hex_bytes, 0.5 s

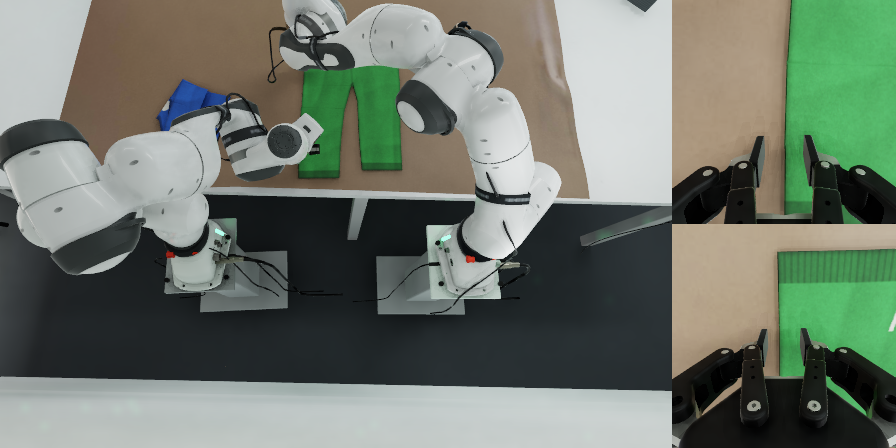R -87 1016 823, -3 98 17, 100 3 1, 36. L -103 1025 510, -1 92 39, 100 0 2, 36. Camera 1055, 1 96 27, 100 -1 0

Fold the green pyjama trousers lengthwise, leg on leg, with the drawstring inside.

7FC7FD80E7F48167F894A7FC7FE80180080080094A
